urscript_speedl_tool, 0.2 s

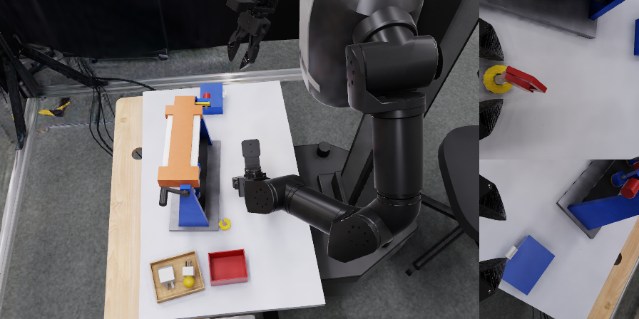R -13 1000 993, -38 86 -33, -65 0 76, 44. L 23 1175 670, -6 80 60, 99 0 10, 44. Camera 1192, 0 85 53, 100 0 0

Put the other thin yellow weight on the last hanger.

speedl(in_tool([0.000, 0.000, 0.000, 0.00, 0.00, 0.00]), a=5) # right
rq_move(132) # right
speedl(in_tool([-0.038, -0.001, -0.110, 0.01, -0.01, -0.02]), a=5) # left
rq_move(131) # left
